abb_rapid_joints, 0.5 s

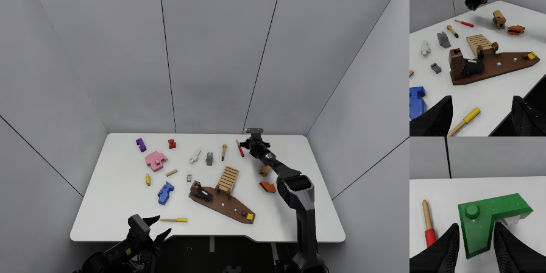R joints 16 133 -99 -53 26 59, 592 -220 86, 73 -14 -67, -8 -99 11, 29. L joints -35 9 -15 -9 37 12, 124 186 214, 65 -62 -44, -69 -72 0, 52. Camera -101 59 970, 63 -2 -77, 0 -100 2
T_ROB_R: MoveAbsJ [16.0,133.2,-99.2,-53.4,25.6,59.1], vmax, fine, tool0;
T_ROB_R: g_MoveTo 28.8;
T_ROB_L: MoveAbsJ [-35.0,9.1,-15.4,-9.4,36.7,11.8], vmax, fine, tool0;
T_ROB_L: g_MoveTo 52.3;

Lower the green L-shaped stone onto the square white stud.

T_ROB_R: MoveAbsJ [25.8,124.6,-97.5,-54.4,32.6,39.1], vmax, fine, tool0;
T_ROB_R: g_MoveTo 0.0;
T_ROB_L: g_MoveTo 52.4;
